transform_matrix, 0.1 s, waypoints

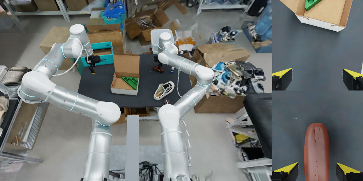R 935 -256 55, 1 0 -100, 93 -36 1, 62. L 739 392 270, 0 0 -100, -99 -12 0, 85. Camera -117 -18 1266, 53 2 -85, 0 -100 -2
right matrix: 0.357 0.934 0.008 0.935 0.934 -0.357 0.003 -0.256 0.005 0.006 -1.000 0.055; gripper: 0.062
left matrix: 0.121 -0.993 0.001 0.739 -0.993 -0.121 0.004 0.392 -0.004 -0.001 -1.000 0.270; gripper: 0.085

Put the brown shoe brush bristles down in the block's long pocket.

right matrix: 0.356 0.934 0.002 0.934 0.934 -0.356 0.000 -0.255 0.001 0.001 -1.000 0.052; gripper: 0.061
left matrix: 0.123 -0.992 0.000 0.739 -0.992 -0.123 0.003 0.393 -0.003 -0.001 -1.000 0.270
